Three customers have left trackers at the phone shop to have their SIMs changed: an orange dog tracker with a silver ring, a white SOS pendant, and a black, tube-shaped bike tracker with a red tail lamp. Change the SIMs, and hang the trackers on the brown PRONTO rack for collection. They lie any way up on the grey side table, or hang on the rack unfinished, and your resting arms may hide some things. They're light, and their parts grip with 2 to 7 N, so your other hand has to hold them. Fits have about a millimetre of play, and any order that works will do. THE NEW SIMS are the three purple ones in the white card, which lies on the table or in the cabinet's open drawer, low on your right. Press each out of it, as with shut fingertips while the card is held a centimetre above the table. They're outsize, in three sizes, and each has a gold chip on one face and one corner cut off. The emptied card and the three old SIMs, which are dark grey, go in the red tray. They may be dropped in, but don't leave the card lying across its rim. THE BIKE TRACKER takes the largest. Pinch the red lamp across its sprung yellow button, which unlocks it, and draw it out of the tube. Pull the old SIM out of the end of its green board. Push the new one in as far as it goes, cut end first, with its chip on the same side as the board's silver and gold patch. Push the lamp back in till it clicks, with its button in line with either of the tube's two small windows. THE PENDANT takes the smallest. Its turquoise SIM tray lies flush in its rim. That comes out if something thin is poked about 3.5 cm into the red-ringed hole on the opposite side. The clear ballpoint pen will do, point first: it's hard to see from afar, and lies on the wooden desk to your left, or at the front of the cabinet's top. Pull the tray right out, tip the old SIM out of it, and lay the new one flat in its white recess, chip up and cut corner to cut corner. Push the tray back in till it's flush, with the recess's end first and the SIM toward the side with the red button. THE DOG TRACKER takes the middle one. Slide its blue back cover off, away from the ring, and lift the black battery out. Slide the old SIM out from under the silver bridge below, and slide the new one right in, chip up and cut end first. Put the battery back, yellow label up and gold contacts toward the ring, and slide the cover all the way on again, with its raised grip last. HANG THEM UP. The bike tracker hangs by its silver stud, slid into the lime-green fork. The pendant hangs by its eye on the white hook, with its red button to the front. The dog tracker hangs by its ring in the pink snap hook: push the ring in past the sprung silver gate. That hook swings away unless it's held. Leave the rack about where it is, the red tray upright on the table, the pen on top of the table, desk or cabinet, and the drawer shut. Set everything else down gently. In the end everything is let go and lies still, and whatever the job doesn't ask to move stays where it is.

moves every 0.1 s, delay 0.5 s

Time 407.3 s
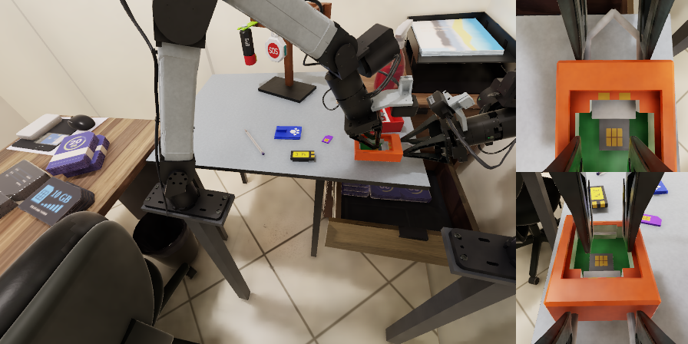C547 R571603348413543523525501597040 L558602353549587489474502404030

R505514495495501492490 L504467507503499493500
R505517494493501492490 L505476502502500494500
R505517494493501492490 L504480500501500495500
R505516494494501492490 L504483499501500495500
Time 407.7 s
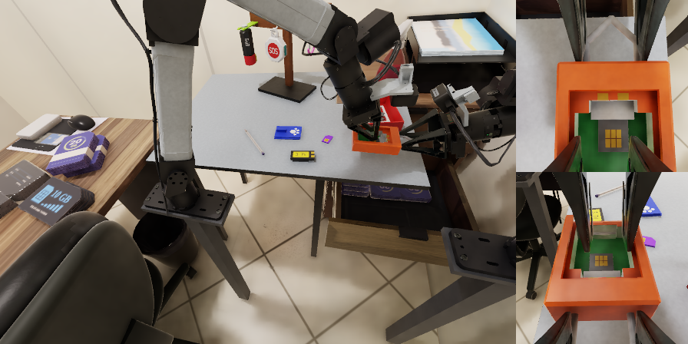C547 R570599349409535524525499597040 L557596355547587489473503404030

R504514494495500494490 L503485499500500496500
R503511495496500495490 L502488498500500497500
R502507498498500497490 L502490497
R501504498 L502492495499500498500
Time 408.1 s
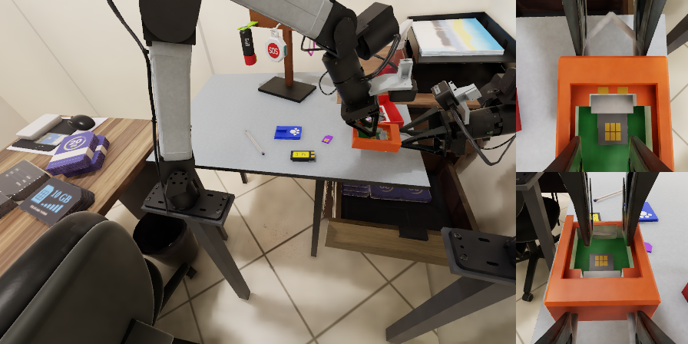C547 R570598350410535525525498597040 L556594355547588490473503404030

R500502499 L502492495
L503490496
L503489497
L504488498500499497500
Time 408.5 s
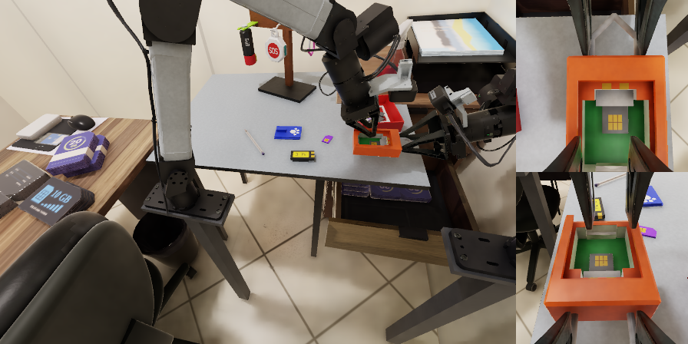C547 R571601349412542523525500597040 L556595355547588490473503404030

L504488498500499497500
L504488499500499497500
L503489500500499497500
L503489501500500497500
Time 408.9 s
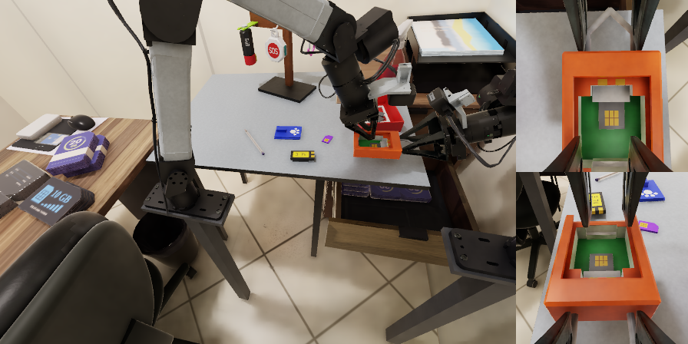C547 R571602349412542523525500597040 L555596354546588489473503404030

L503489501500500497500
L503489501501500497500
L503490500
L503492500
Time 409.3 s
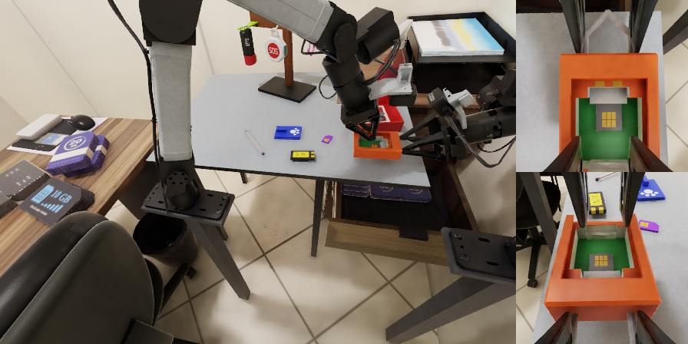C547 R571602349412542523525500597040 L556596354546588489474502404030

L502496500
L502498500
hold
L502499500
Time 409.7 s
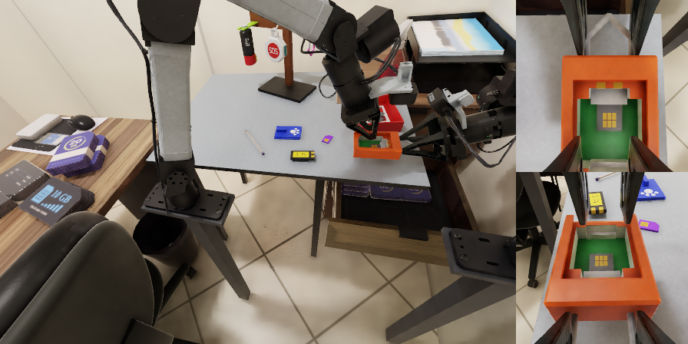C547 R571602349412542523525500597040 L556595354547588489474502403030

L502498500
L501499500
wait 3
L500503499
L501506499499500500500
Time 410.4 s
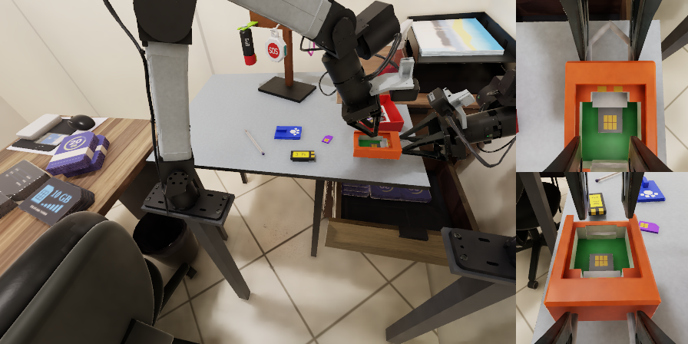C547 R571602349412542523526500597040 L556593354548587490474503403030

L500510498
L498514497
L496518496498501502500
L494521495498501503500
L490523494497501505500
L489522495497501506500
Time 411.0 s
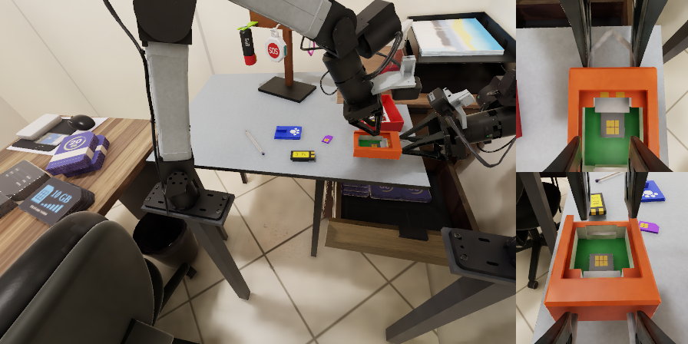C547 R571602349412542523526500597040 L557593354550586490474504404030

L490521495497501506500
L490521495497501506500
L490521495497501506500
L491519496498500505500
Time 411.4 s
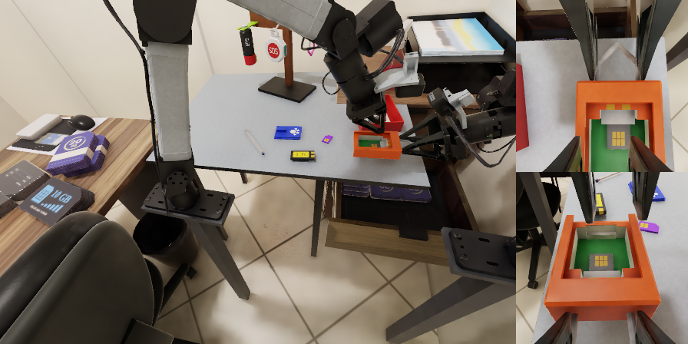C547 R571602349412542523526500597040 L559592354553584491474506404030

L493515498498500504500
L496508499
L499503500
hold
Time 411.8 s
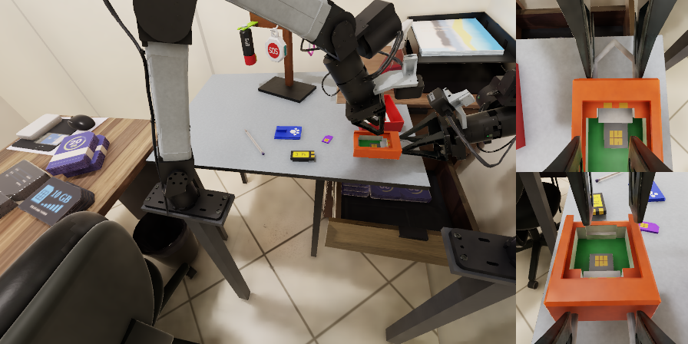C547 R571602349412542523526500597040 L559593354552585490474505404030

hold
hold
hold
L502505501
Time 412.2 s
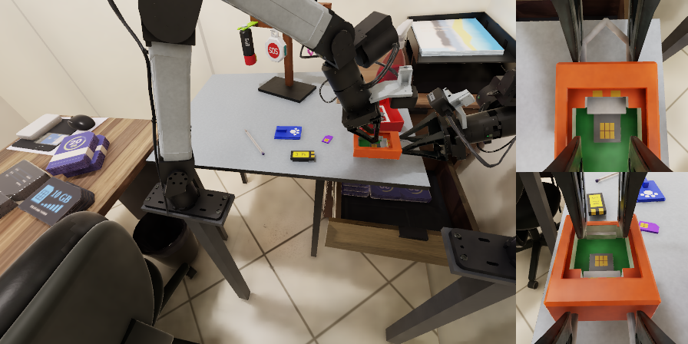C547 R571602349412542523526500597040 L557597353549586488473502404030

L503509500
L503512500
L501508499
L502506499
L503505499
L503508499
L502509498
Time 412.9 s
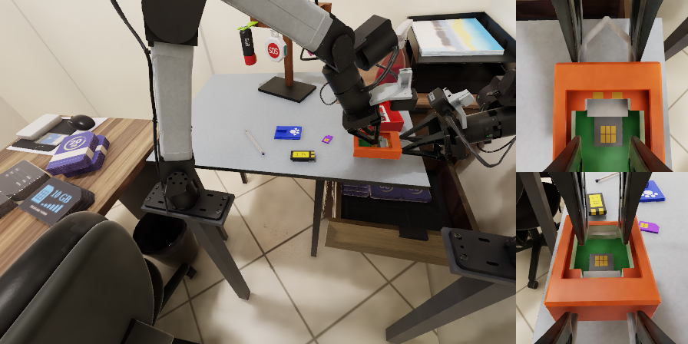C547 R571602349412542523526500597040 L557600353549586488473502404030

L502508498
L501505499
L501503500
hold
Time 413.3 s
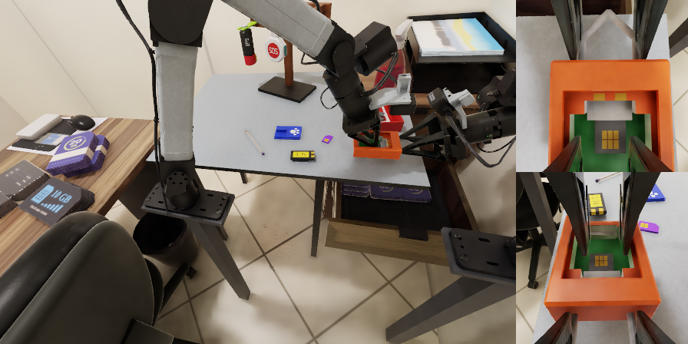C547 R571602349412542523526500597040 L558601353550586488473502404030

hold
hold
hold
hold
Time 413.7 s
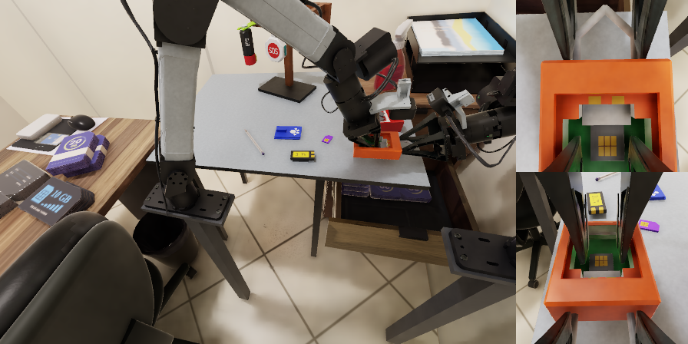C547 R571602349412542523526501597040 L558603352550586487473502404030

hold
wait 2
L500500502
hold
hold
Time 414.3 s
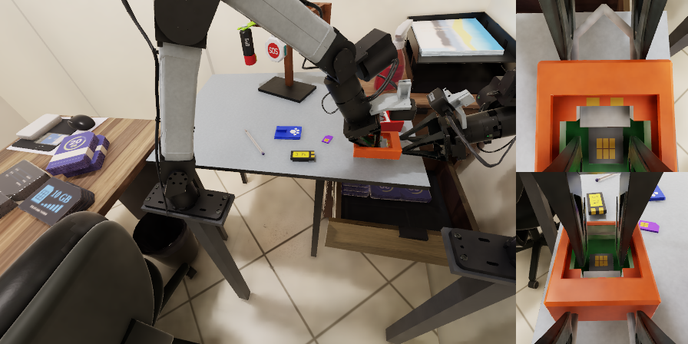C547 R571602349412542523526501597040 L558604352549586487473501404030

L500500502501500501495
L500500502500500501495
L500499501500500501490
L500499501500500500490
L501499501500500500490
L501499501500500500490
L501499501500500500495
L501499501500500500495
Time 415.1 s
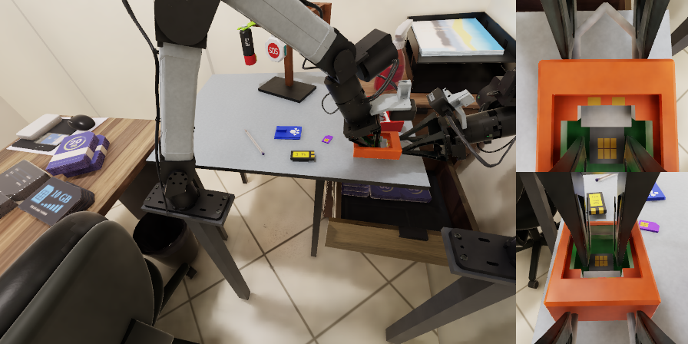C547 R571602349412542523526501597040 L558604352549586488473502404024

L501499501500500500495
L501499501500500500505
hold
hold
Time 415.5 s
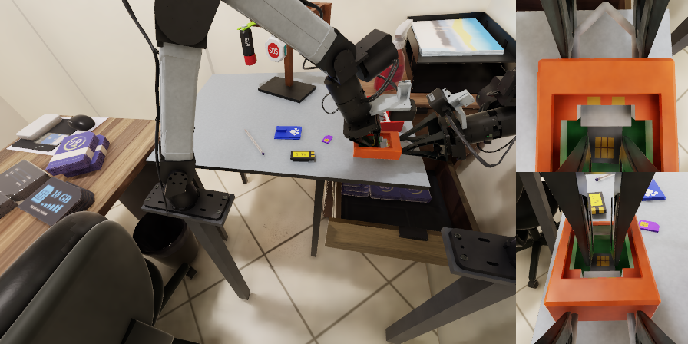C547 R571602349412542523526501597040 L558604352549586488473502404020

L497492505501500498500
L493485510502500496500
L490487507502500497500
L487489506
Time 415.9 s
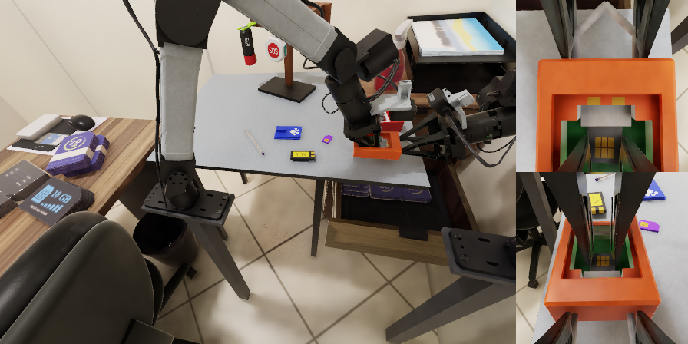C547 R571602349412542523526501597040 L558604352548587488473501404020

L486492505500499498500
R501502499 L488494504
R501502499 L491496503500500499500
L491499502500500500500
L491501502
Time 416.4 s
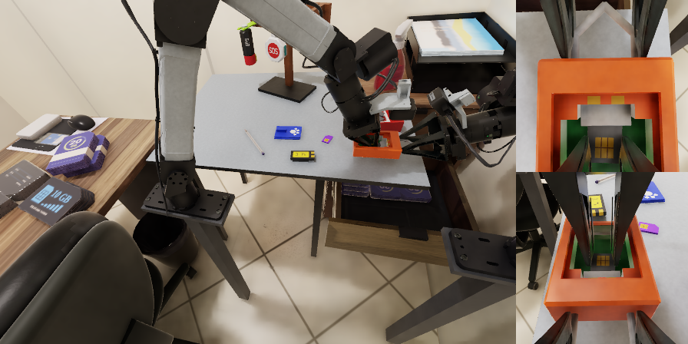C547 R571602349412541523526501597040 L558603353549586488473502404020

L491501502
L492501502
L492500502
L492500502
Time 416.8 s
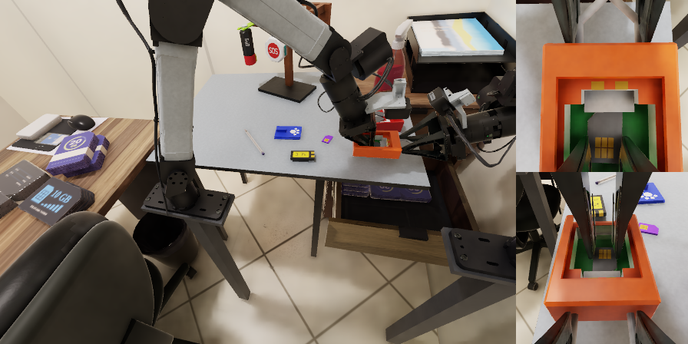C547 R571602349412541523526501597040 L556603354549587488473502404020

L492500502
L492499502
L493498502
L494497502
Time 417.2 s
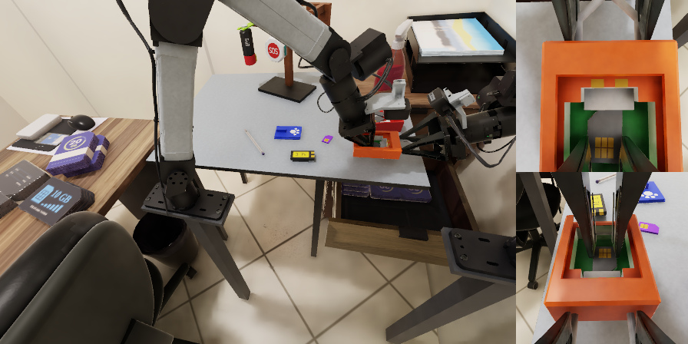C547 R571602349412542523525500597040 L556604354549587488473502404020

L496498501
L497500501
L498500500
hold
hold
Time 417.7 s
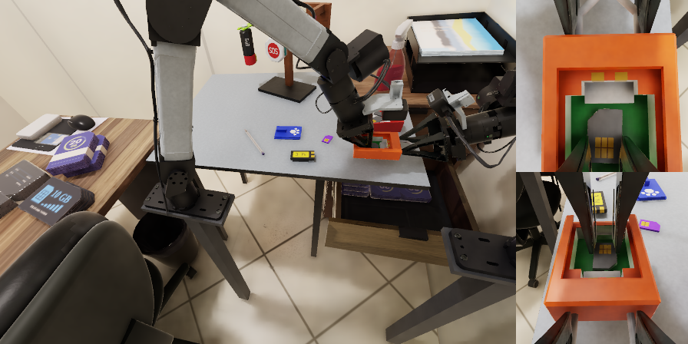C547 R571602348412542523525500597040 L555604354549586488473502404020

hold
L502483503
L504466504500500498500
L505456506501500497500
L508451506502500494500
L514446510503496493500
R502501501 L517441515504492493500
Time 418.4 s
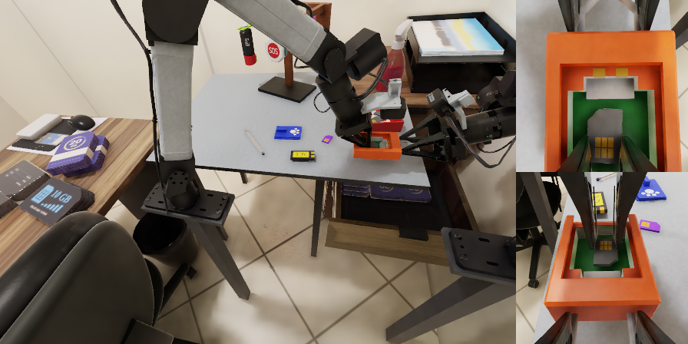C547 R571602348412542523525501597040 L554603354549586488473502404020

R501501501 L524455526503485494500
L529471533502479496500
R501501501 L531487538501479497500
R501501501 L531501540499481499500
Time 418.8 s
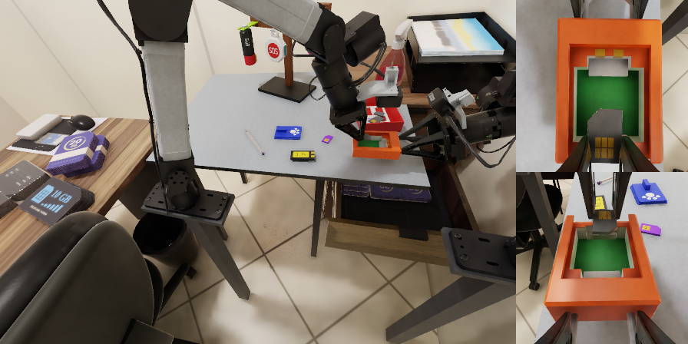C547 R570602348412541522525501597040 L550596355544589488475499403020

L529508540499483499500
L524504527499488498500
L526502526500489496500
L531503529501488495500
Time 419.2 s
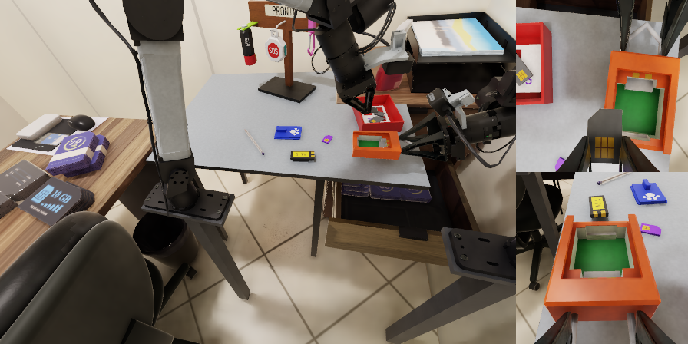C547 R570602348412541522525501597040 L554583363547588498489503401020

L534507536501485495500
L528506527500488496500
L525513523500486496500
L526519523501483495500
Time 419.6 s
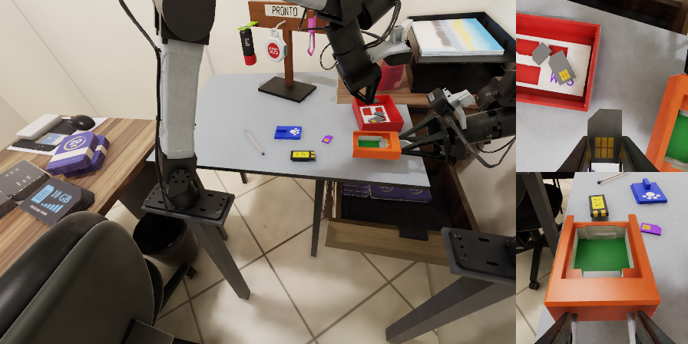C547 R570602348412541522525501597040 L558587375545589505506503400020

L524519520501485496500
L516526512499489498500
L513524506499493498500
L510524502499495498500
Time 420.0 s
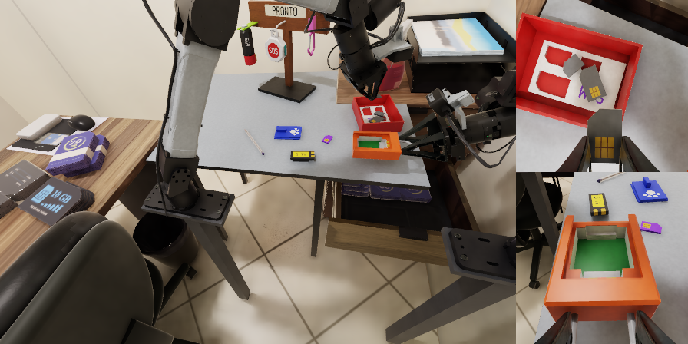C547 R570602348412542522525501597040 L563590384545589512519503402020

L506529498498497500500
L504531497498498501500
L505528497
L506522497499499501500
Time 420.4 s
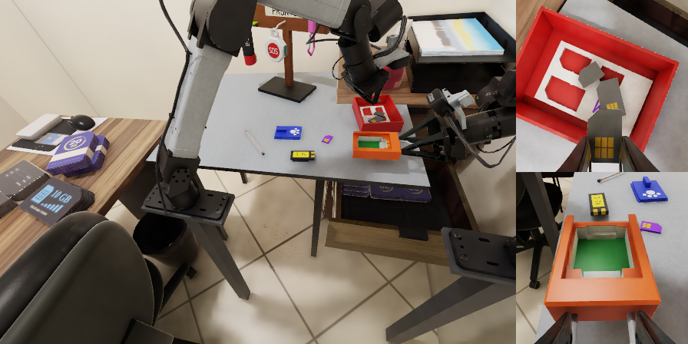C547 R570602348412542522525501597040 L567597389544588518531504405020

L508510497499500499500
L511499496499501497500
L511498496499501496500
L511499496499501496500
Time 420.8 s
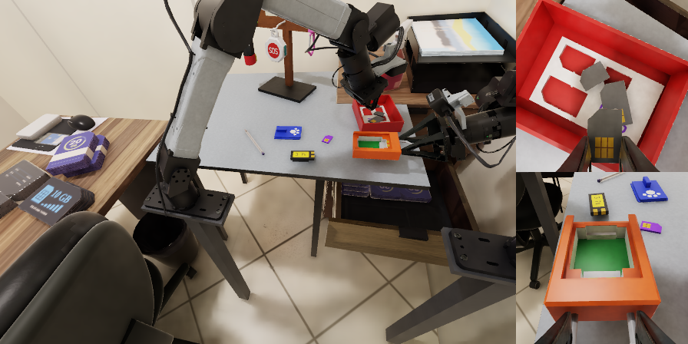C547 R570602348412542522525501597040 L567602389544588519534503406020

L511499496500501497500
L510499496500501497500
L511498497500501497500
L510499496499501497500
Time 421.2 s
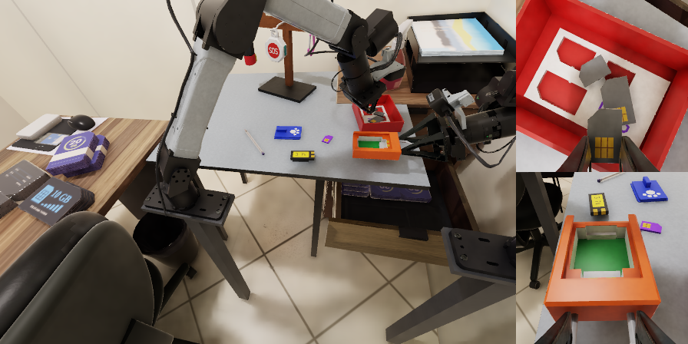C547 R570602348412542522525501597040 L566604389543588519534503406020

L509499496
L509499496
L507500497
L506500498
L505500499
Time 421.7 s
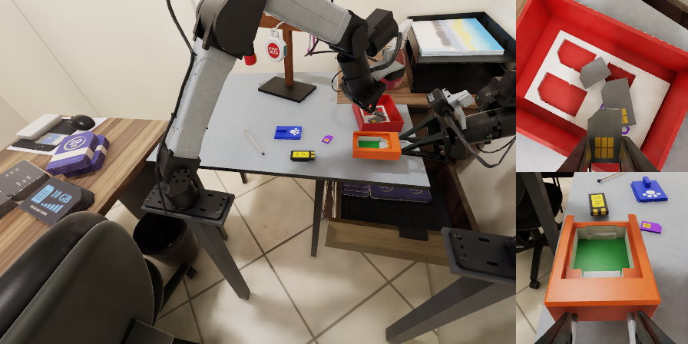C547 R570602348412542522525501597040 L567604390544588519534503406020

L504500499
L502500499
hold
hold
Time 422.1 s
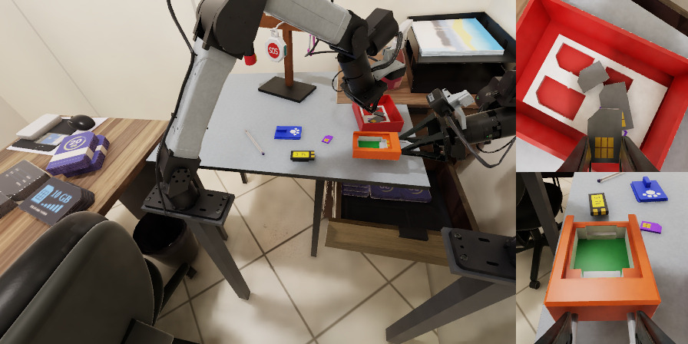C547 R570602348412542522525501597040 L568604389545587518535502406020

hold
L500500499501500500514
L500500499501500500514
L500500499500500500508
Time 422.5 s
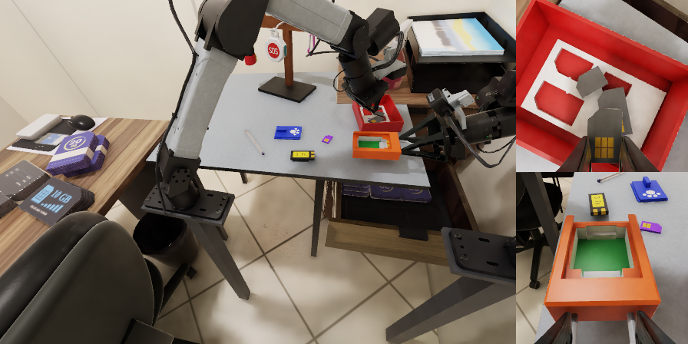C547 R570602348412542522525501597040 L569604390546587518534502406020

hold
L498501501
L498501501
L496478491500499500500
L493455480501499499500
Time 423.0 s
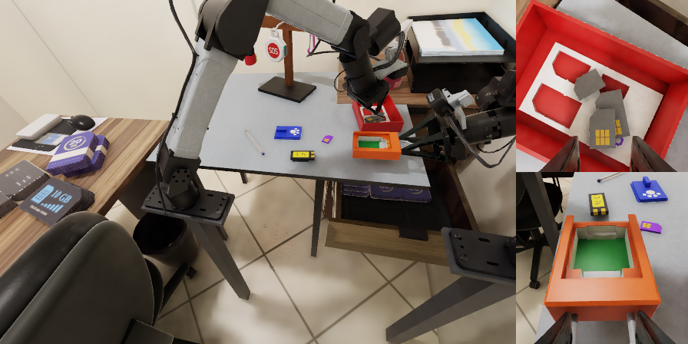C547 R570602348412542522525501597040 L569604389546587518534502406033

L483454476501492497500
L476453479503484492500
L475470489503484494500
L467490492501481498500
L462501491500480500500
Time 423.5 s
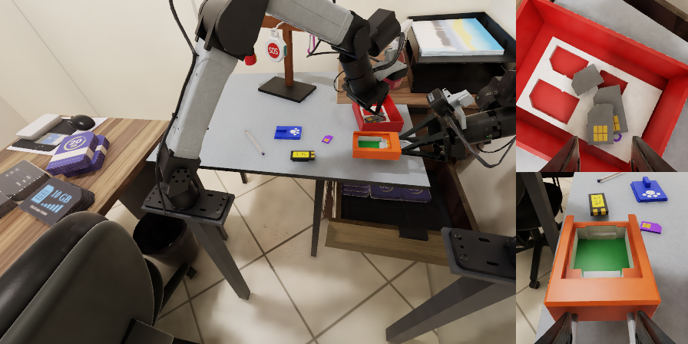C547 R570602348412542522525501597040 L568604387544588517534501406033

L464499490499482501500
L465493491500480499500
L463492490501479498500
L466493491501481498500
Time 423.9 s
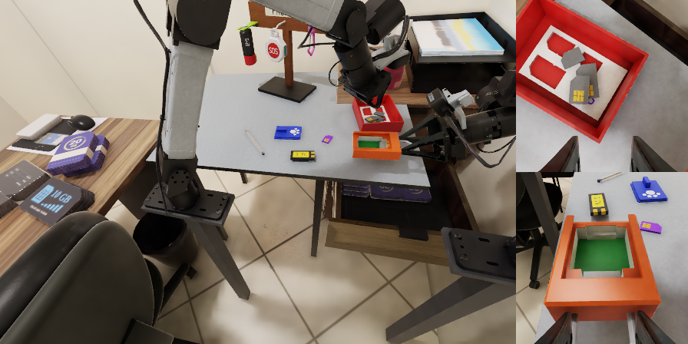C547 R570602348412542522525501597040 L563593380546586522543500410033

L465496492501480499500
L463499492501480500500
L464501492501481501500
L474507500501484500500
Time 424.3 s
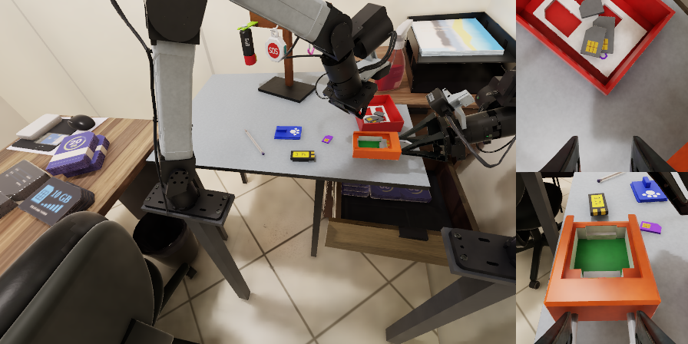C547 R570602348412542522525501597040 L551597375539588527558499419033

L483511507502488500500
L488514510502491500500
L489514510502493501500
L488517509501494503500
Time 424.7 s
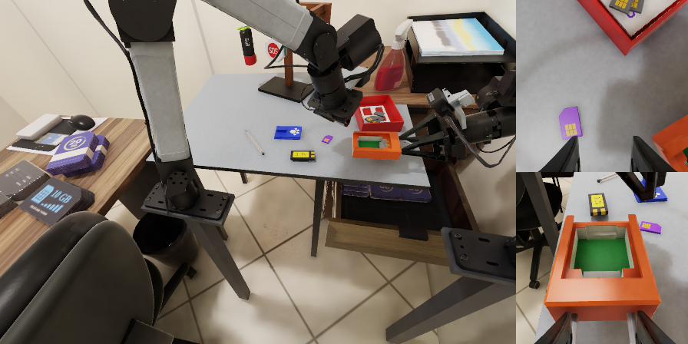C547 R570602348412542522525501597040 L541598370533589532571499430033

L487517509501495504500
L488516510501495503500
L488514510501495503500
L487514510501495503500
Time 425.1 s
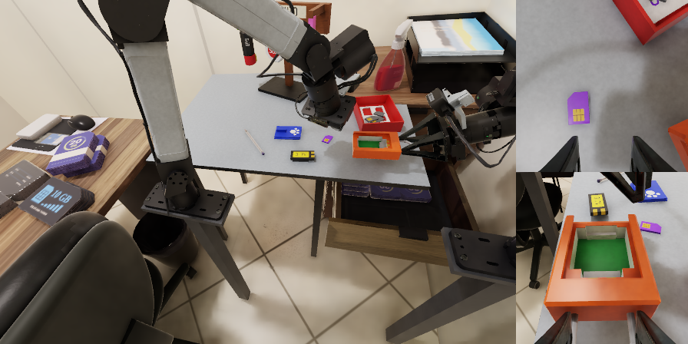C547 R570602348412542522525501597040 L538600370532588535578497437033

L487515510501495503500
L487512510501496503500
L487509509502497504500
L488507508502498504500
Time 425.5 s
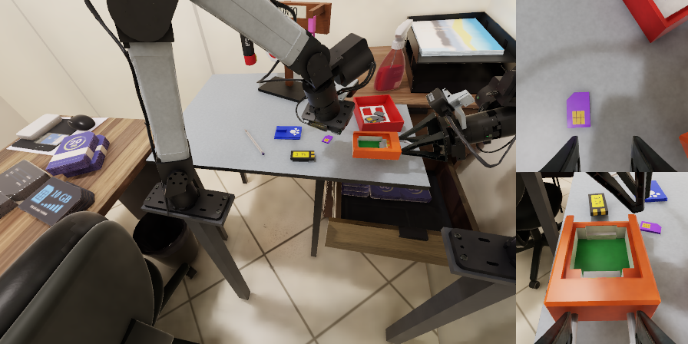C547 R570602348412542522525501597040 L538604370531588535579497439033

L489506508502499504500
L489506507502499503500
L490505507502499503500
L491504506502499503500
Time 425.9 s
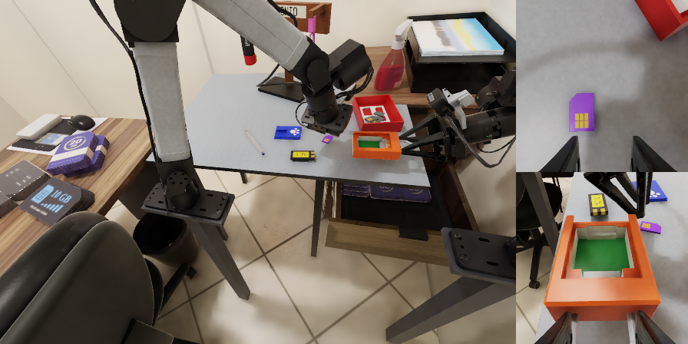C547 R570602348412542522525501597040 L537606371530589536580497440033

L495502504
L497502502
L498501501
hold
hold
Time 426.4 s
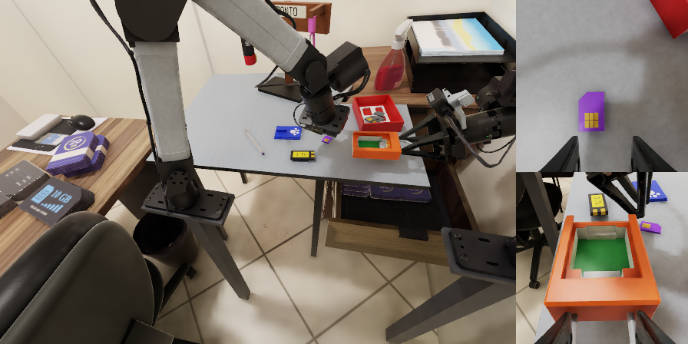C547 R570602348412542522525501597040 L536607372528589537581499441033

hold
hold
L500508502
L500513504499499501500
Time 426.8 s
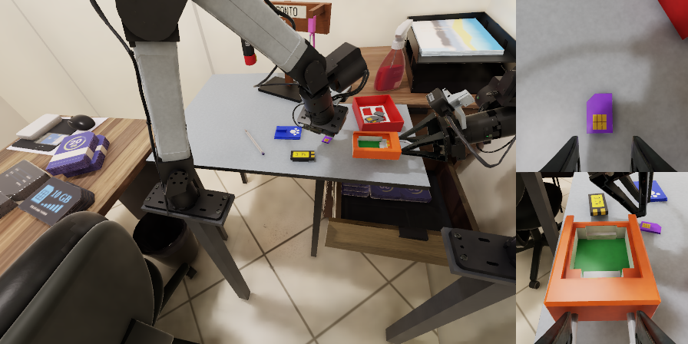C547 R570602348412542522525501597040 L535608373527589538581501441033

L500515505
L501512504
L503509503
L503508502
L503508502
L503508502
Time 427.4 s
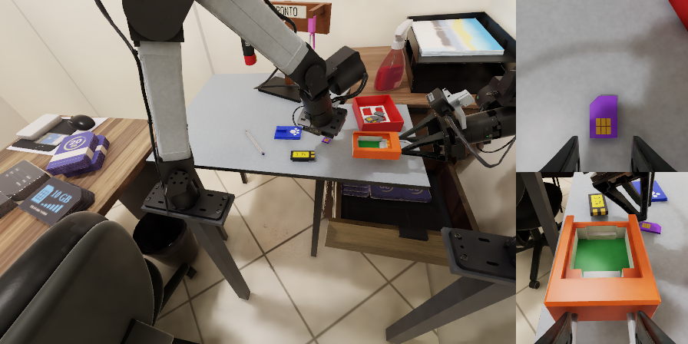C547 R570602348412542522525501597040 L534610374525589538581501442033

L504508501
L503506500
L503503498
L502503497
